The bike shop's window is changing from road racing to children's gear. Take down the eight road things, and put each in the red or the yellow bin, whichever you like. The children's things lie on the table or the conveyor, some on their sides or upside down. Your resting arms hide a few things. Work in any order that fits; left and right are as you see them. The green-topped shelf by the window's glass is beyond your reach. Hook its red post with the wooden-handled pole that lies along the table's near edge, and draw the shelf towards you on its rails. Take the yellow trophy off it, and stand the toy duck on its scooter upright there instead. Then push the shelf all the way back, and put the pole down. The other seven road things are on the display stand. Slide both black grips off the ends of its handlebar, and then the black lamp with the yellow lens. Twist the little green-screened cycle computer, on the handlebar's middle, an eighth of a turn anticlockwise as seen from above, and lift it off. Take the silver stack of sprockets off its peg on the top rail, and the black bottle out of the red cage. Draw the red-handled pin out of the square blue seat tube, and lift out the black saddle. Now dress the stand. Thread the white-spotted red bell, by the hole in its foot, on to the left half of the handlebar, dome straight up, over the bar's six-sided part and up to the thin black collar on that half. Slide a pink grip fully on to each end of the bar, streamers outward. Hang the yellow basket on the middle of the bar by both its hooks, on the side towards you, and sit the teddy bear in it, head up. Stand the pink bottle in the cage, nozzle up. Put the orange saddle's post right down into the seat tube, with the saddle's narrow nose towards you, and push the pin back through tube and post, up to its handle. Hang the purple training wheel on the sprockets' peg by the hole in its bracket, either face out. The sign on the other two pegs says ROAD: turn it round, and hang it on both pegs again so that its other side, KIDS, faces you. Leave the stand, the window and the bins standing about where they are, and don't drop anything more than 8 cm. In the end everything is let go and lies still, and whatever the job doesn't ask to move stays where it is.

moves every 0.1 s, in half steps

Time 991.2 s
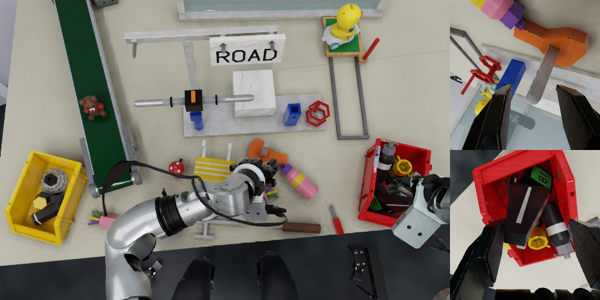C574 R583675276497599510417492555057e576629231 L519682297538575554408536515037e458656258

L493490528527506533500
L495490528525506531500
L495488528525504529500
L495488528525504527500
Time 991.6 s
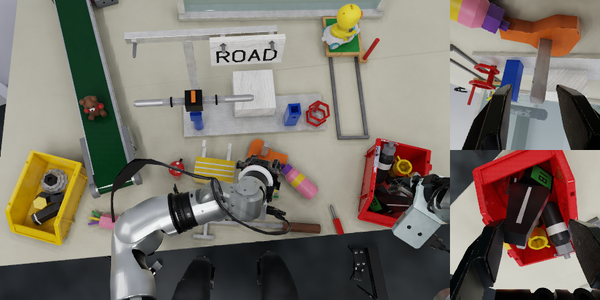C574 R583675276497599510417492555057e576629231 L520684299527574561404514526037e462653260

L495486528523504525500
L495486528523504523500
L495484524515500513500
L493482522510496502500
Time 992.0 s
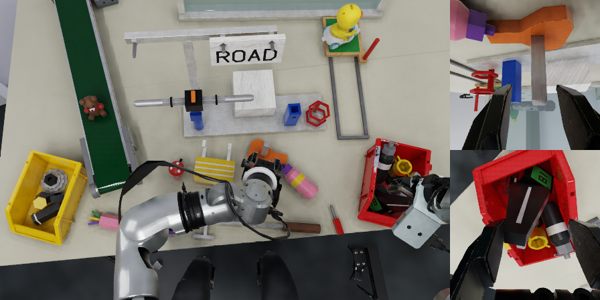C574 R583675276497599510417492555057e576629231 L519685300521572566405498532037e465651261

L495480520506494496500
L497478518506494496500
L495478518504494496500
L497476518504494494500
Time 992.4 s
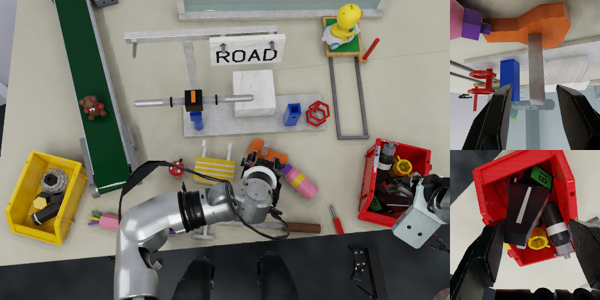C574 R583675276497599510417492555057e576629231 L519684301520571567405497532037e465651261

L497480514504494494500
L498488510502496496500
L498492506
L500496504
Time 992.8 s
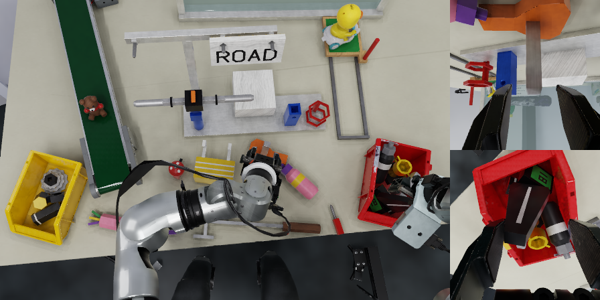C574 R583675276497599510417492555057e576629231 L519682303520570568404499530037e465650261

hold
hold
hold
hold
L504512508
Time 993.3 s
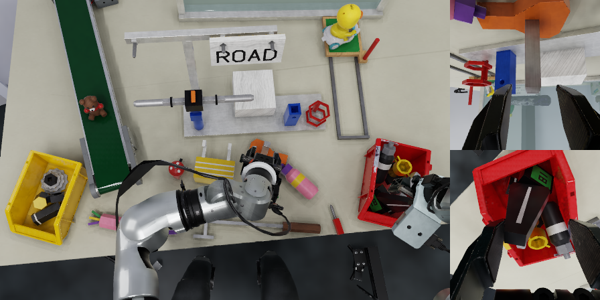C574 R583675276497599510417492555057e576629231 L519682303520570568404499529037e465650261

L507522516
L505520516
L503520514498500502500
L503520514
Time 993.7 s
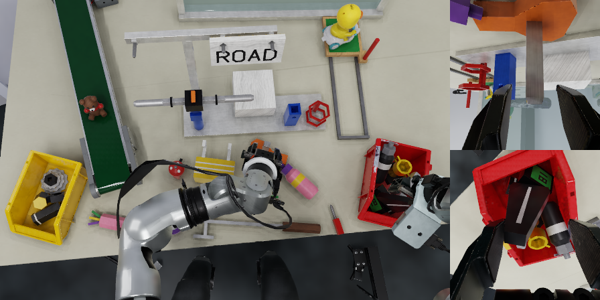C574 R583675276497599510417492555057e576629231 L520685306521571568404500529037e467651261

L503520514
L504514510
L502512508
L504514508
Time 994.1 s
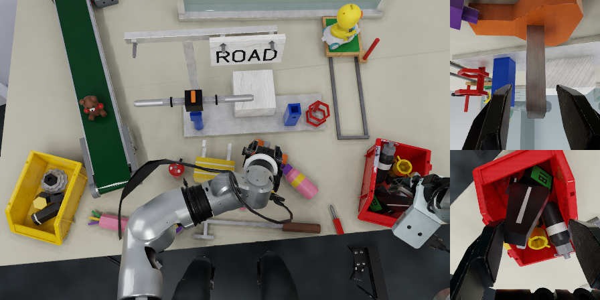C574 R583675276497599510417492555057e576629231 L520687308520571567404500529037e468651261

L504514510
L503514512
L502510508
L502506502502500502471
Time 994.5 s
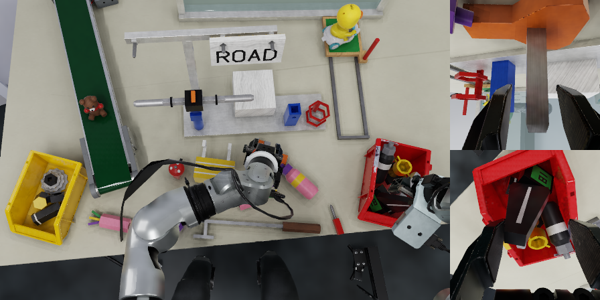C574 R583675276497599510417492555057e576629231 L521689309520571567404500529031e469651261

L500504500502502502471
L500504498500502500483
L500504498500502502494
L500504498500500502494
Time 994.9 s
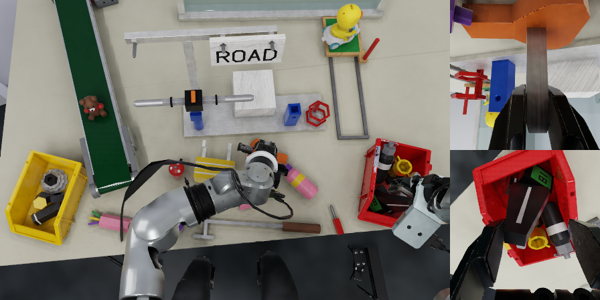C574 R583675276497599510417492555057e576629231 L521689310521571568404500529014e469651261

L500504498500500502494
L500504498
hold
L500504498
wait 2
R478498497500496510500 L500482506
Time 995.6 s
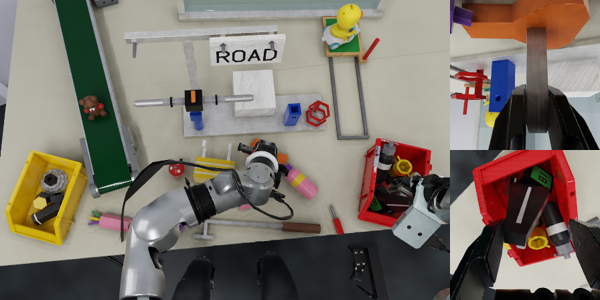C574 R582674276496599510417491555057e576629230 L521689310520571568404499529014e470651261

R458498494501494520500 L499462514
R432500497500492534500 L495450516494498492490
R418502500500494540500 L495444516493496480490
R403504510500496548500 L490450508487496469490
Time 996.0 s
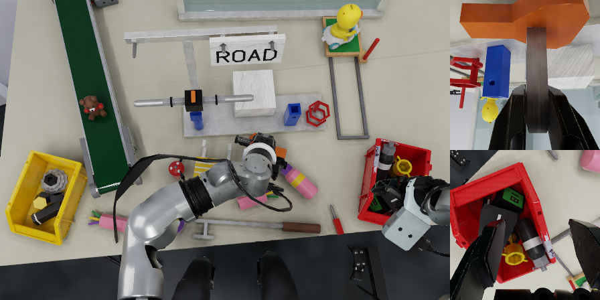C574 R571674276477597510418475552057e576629230 L519683312522572566404503528014e468648262

R397508515498498550500 L492450500484500461490
R399506521498504554493 L493450488480504455490
R399506523495508556493 L491452478478508453490
R403504524493514562490 L489448469478510453490
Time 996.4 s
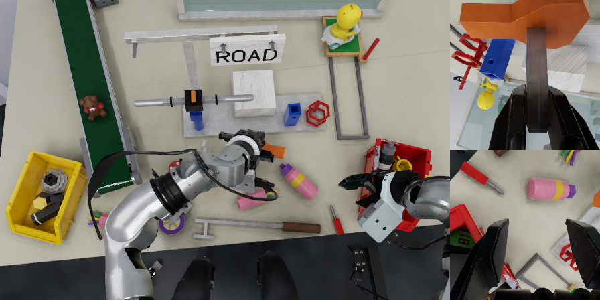C574 R555676279449585510432453556050e576632231 L515677310538573557407527526014e459647261

R401502526491516566494 L490442465480514451490
R405498524487520567491 L480436461484514451490
R411494524485522565494 L478432455486518449490
R421492520481522565493 L460426452496518458490
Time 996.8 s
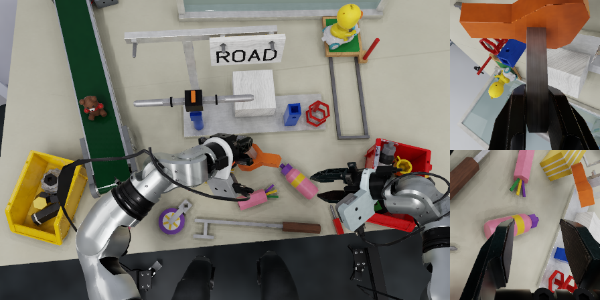C574 R539677282422561512461437567040e576638234 L508671304558567547419552528014e447647256

R427492519481522563500 L454420446504522464490
R435488517479520559500 L454430458519518483490
R441488513479520557500 L455446472528514497490
R445488514479518555500 L464466488532508509490
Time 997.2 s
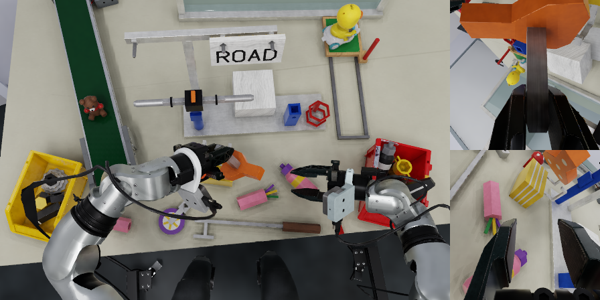C574 R529676285407533517493438578037e575644236 L499663298566559546425554539014e437646249

R447488512478518553500 L466480504531502517490
R450486510478516553500 L482484507522500511490
R454486508478516551500 L492486506512500505490
R456484508478514549500 L496486504
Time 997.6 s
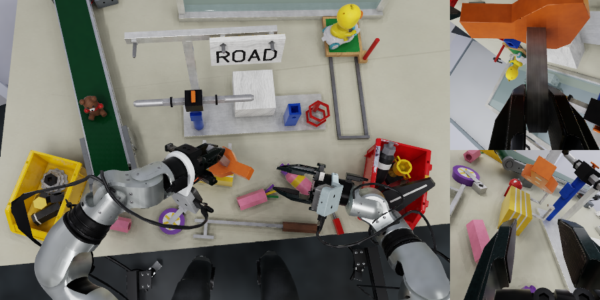C574 R521675286403507525519452585037e574650236 L496662298562559551422543545014e435645247

R458482508478514547500 L498486504
R460484506478512545500 L498484504504498496490
R462484504478510543500 L498484506504498496490
R464482502478508543500 L500486504
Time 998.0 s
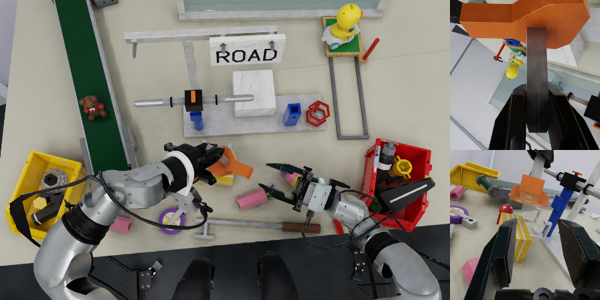C574 R515673288407487534536470588037e572655237 L496661298563558552422543545014e435645247

R464482502480508541500 L500492502
R466482500482506539500 L500494502
R468482501482504535500
R478484499489502522500
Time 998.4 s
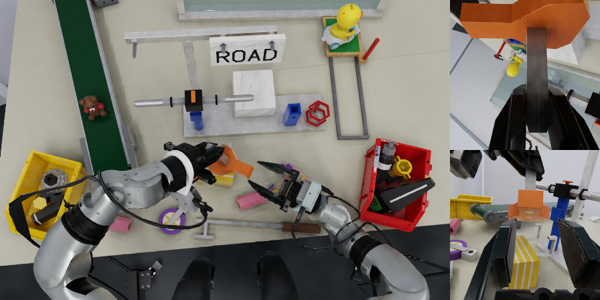C574 R510670289413472541546489588037e570660237 L496661299563557552422543546014e435645247

R486490495495498512500
R490494494
R492496496
R490494494
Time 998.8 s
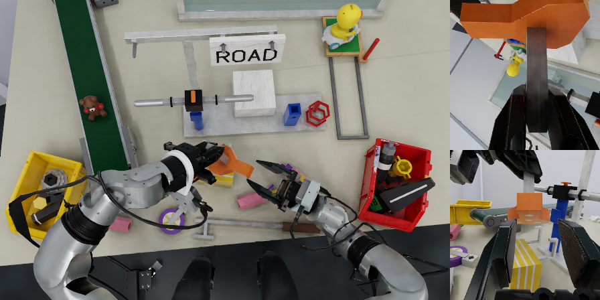C574 R510670289414471542546491588037e569660237 L496661299563557552422543546014e435645247

R490494494
R492494494
R494496496
R496498498
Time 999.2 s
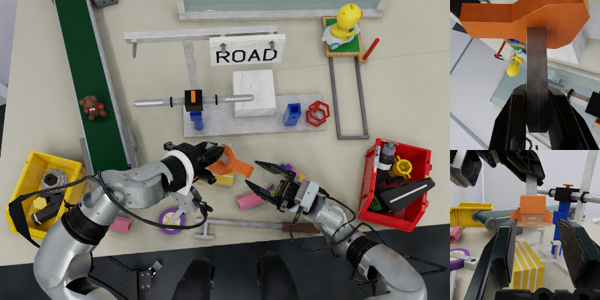C574 R509669288414469541545492589037e569661237 L496661299563557552422543546014e435645247

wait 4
R486498505500502500500
R472496509
R472500505500502500500
R478500505
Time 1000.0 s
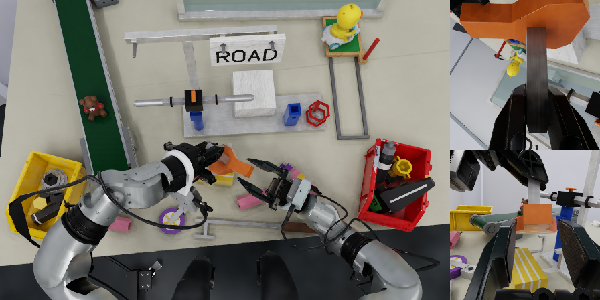C574 R505668290415468542546492588037e568661239 L496661299563557552422543546014e435645247

R480498507
R480496507
R486500505
R488500505
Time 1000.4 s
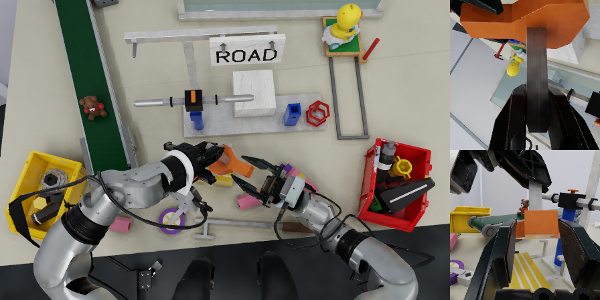C574 R502668291415468542547492588037e566662240 L496661299563557552422543546014e435645247

R488498505
R486498507
R486496507
R488498503
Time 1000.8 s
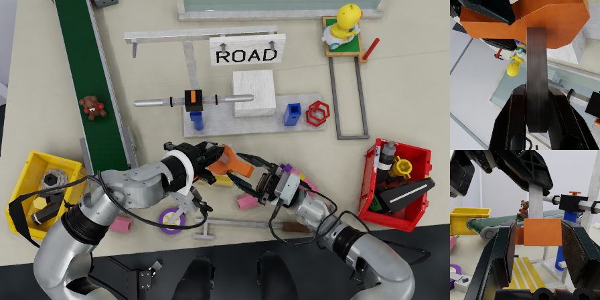C574 R500667292415468542547492588037e565662241 L496661299563557552422543546014e435645247

R494500502498500500476
R496500500500500500476
R498500500500500500486
R498502502498500500491
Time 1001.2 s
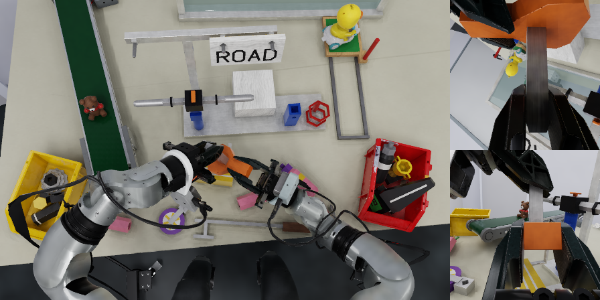C574 R500667292415468542547492588022e565662242 L495661299562558553422543545014e435645247

R498502502498500500491
R500502502500500500491
R498502500
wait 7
L502500498498500498515
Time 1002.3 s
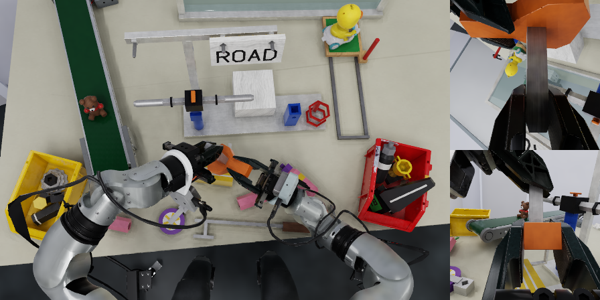C574 R500667292415468542547492588022e565662242 L495661299562558553422543545016e435645247

L502500498498500498515
L500502498498500500512
L494504502
L494504502
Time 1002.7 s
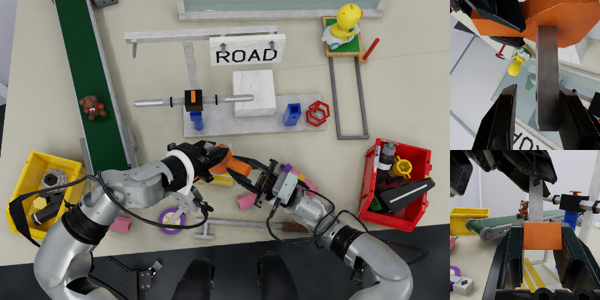C574 R499667292415468542547492588022e565662242 L496660299564557552423545546029e435645247

L494504502
L496504502
R504498500 L496504502
R504498502 L496502500
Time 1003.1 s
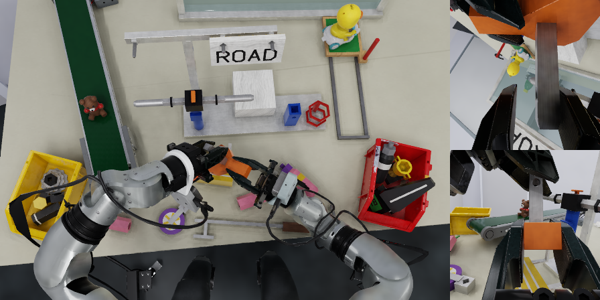C574 R499668292415469542546492588022e565662242 L496660299563557552423544545029e435645247

R504496502
R502496502
hold
hold
L484488489
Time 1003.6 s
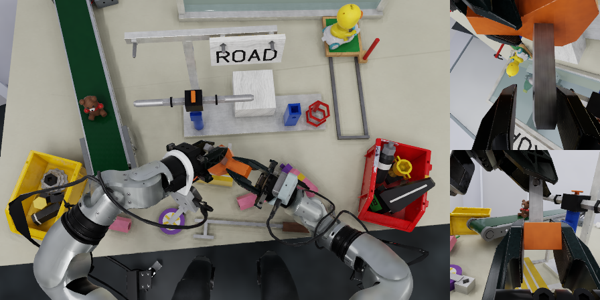C574 R499667292415468542546492588022e565662242 L495660299563557553422544545029e435644247

L471476477
L463466470500498496500
L469466469498500494500
L469470485501492484500
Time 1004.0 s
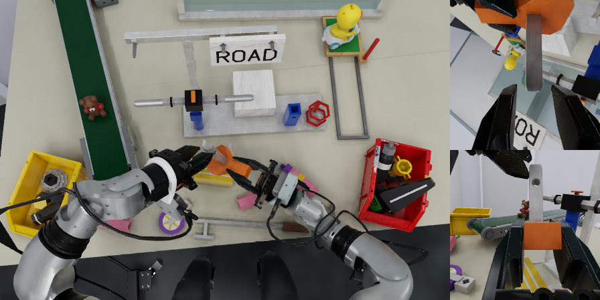C574 R499667292415468542546492588022e565662242 L489655295562556554422545543029e430641241

L470474499501486478500
L457482516505474474500
L447484528507468476500
R502498500508496490490 L428498537511458478500
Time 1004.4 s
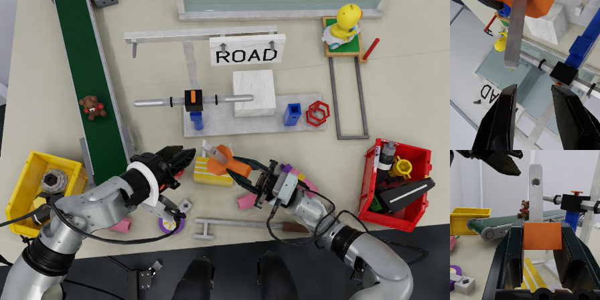C574 R499667292415468541546491588022e565662242 L480654296560548564423555531029e426642233

R504494500517494479490 L416508544515450483500
R506494502523492469490 L394516545519440485500
R506496502526492465490 L382514543523436485500
R506498502526492465490 L368514532527434485500
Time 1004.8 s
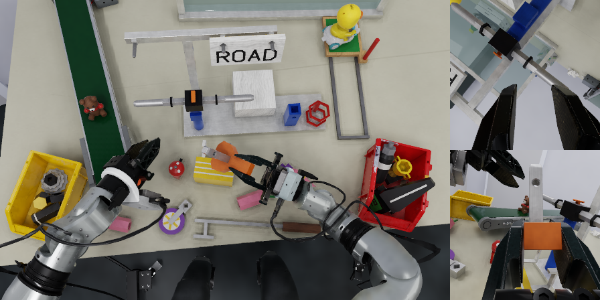C574 R501665292408478533539471588022e567657243 L462661302537540584422562506029e424644224

R510500504526492463490 L363504526533434483500
R512498507528494463490 L373496512535440490500
R514498511528494463490 L386492503534448492500
R515496513528496463490 L410494494528460497500
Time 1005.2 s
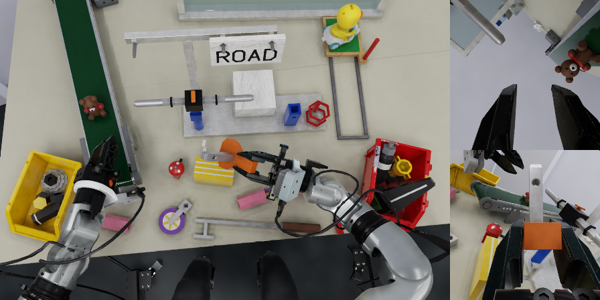C574 R502664292403493525525449582022e568651244 L441664304508524597428569489029e423648216

R517496515528496463490 L428494491522470499500
R519498513528498463490 L456490494514482503500
R519498515528498465490 L478494497508492504500
R521496517528500463490 L494496498
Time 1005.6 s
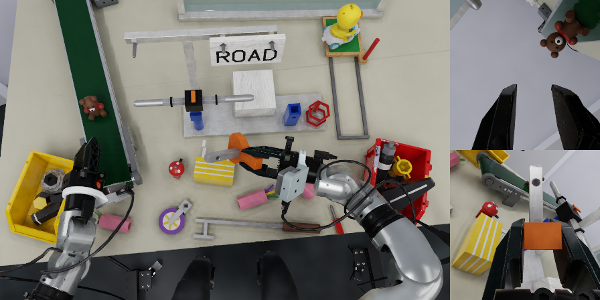C574 R505663294403510522509432573022e570646245 L434663303498517599430570486029e424650214

R523496521528500463490
R527496523530500461490
R527496523532500461490
R521496521521502473490
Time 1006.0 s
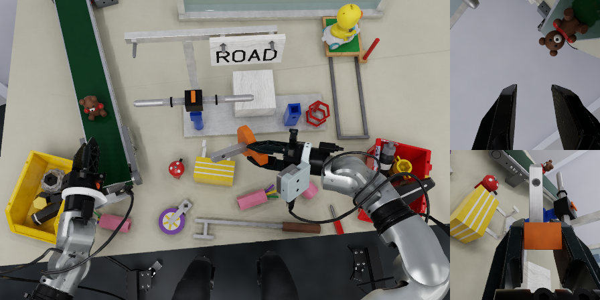C574 R508662296407528522490420559022e570642245 L434663303497517599430570486029e424651214

R513498515511504488490
R508498510
R508496510
R508496510
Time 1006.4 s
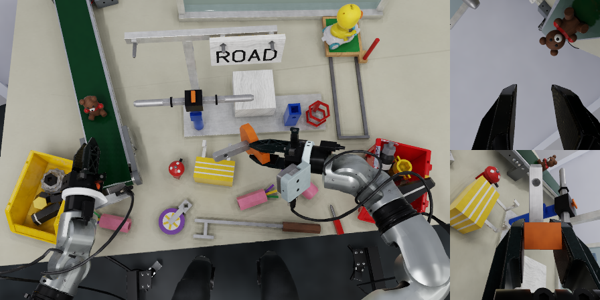C574 R509663297408531523487419557022e570641245 L434663303497516599429569487029e424651214

R508496510
R504496506
R502496504
hold
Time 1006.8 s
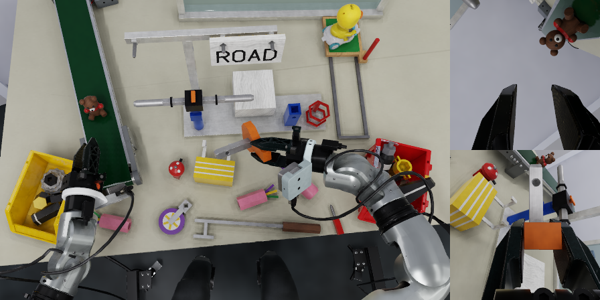C574 R509662297408530524488418557022e570641245 L434663303497516599429569487029e424651214

hold
hold
R510498508513498485490
R521496515524498467490
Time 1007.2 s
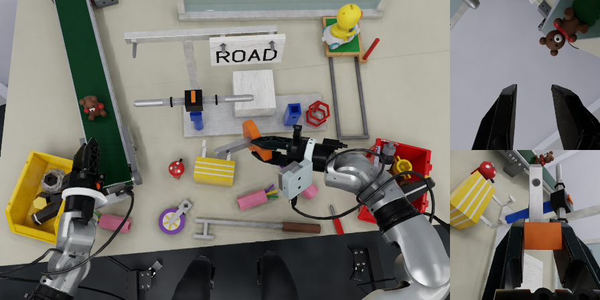C574 R510662298409533526486417554022e570640245 L434663303497516599429569487029e424651214

R527498519534496454490
R529498521534496452490
R529500523532496453490
R531500525532498453490
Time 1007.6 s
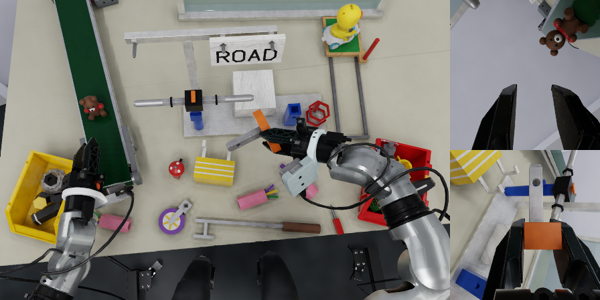C574 R515660302419550532462415536022e570636245 L434663303497516599429569487029e424651214

R533500526532498453490
R531500525532498453490
R533500528530498451490
R535498530530500451490
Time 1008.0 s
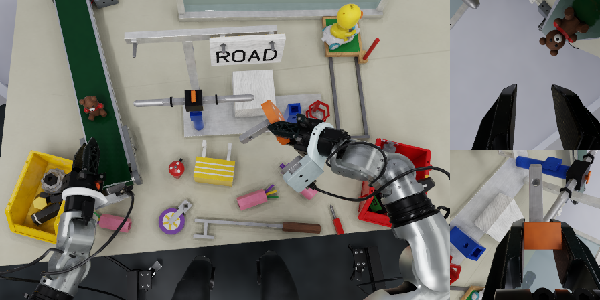C574 R520660306433562540440423520022e569633245 L434663303497516599429569487029e424651214

R537498532530500449490
R537500534530500447490
R536500536533500445490
R534500536531498445490
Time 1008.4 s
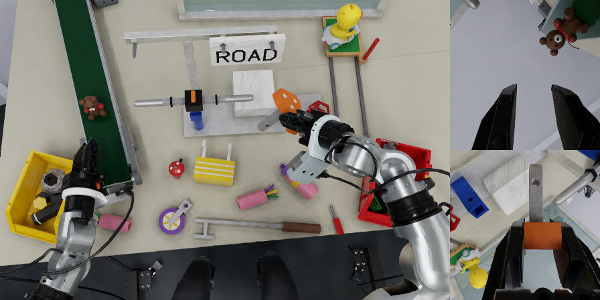C574 R526659311453571552419441507022e568631246 L434663303497516599429569487029e424651214

R531502533529498445490
R531502533526498447490
R531506531524500447490
R529506531522500449490
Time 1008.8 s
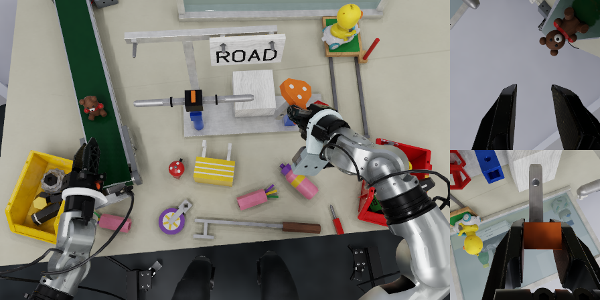C574 R531659316472573562406466498022e566629248 L434663303497516599429569487029e424651214

R527508529520500451490
R527510529518500453490
R523510525514498457490
R519508523514498461490
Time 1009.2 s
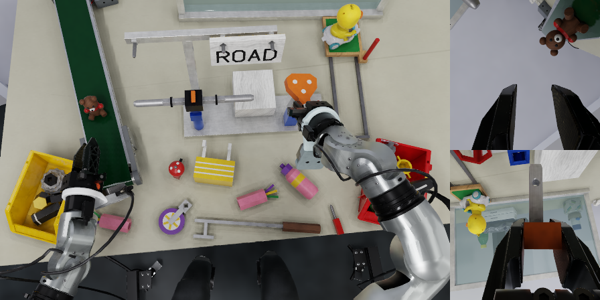C574 R534661320489572568401490495022e565629250 L434663303497516599429569487029e424651214

R515510517509500472490
R511512513507500480490
R504514508504500490490
R502518506504500492490
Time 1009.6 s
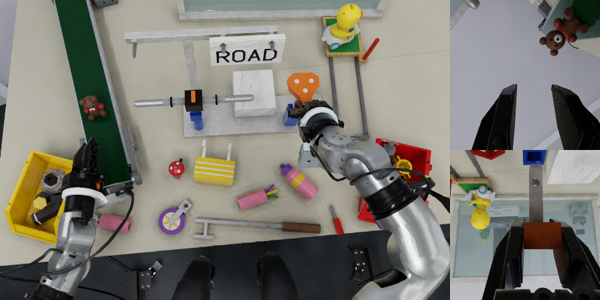C574 R536664321495572570400498495022e564630250 L434663303497516599429569487029e424651214

R500512506504500494490
R500502506504500494490
R500498506
R500500506
R500498506
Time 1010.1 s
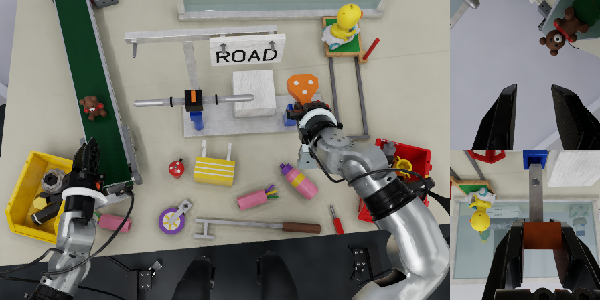C574 R536665321495571570400499494022e564631250 L434663303497516599429569487029e424651214

R500498506
R502498504
R502496504
R500496502
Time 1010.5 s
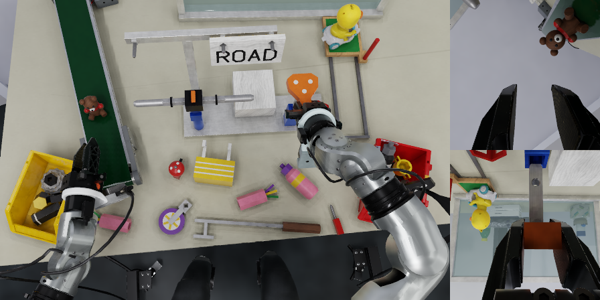C574 R536665322497571571400500495022e564631251 L434663303497516599429569487029e424651214

hold
hold
hold
R498502498502502502490
R498502496
